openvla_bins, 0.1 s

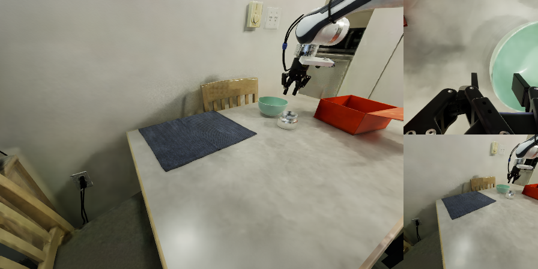R 455 -215 829, -10 85 51, -99 -6 -10, 45. Camera 363, -1 -86 -52

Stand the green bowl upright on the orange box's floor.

128 128 128 128 128 128 129
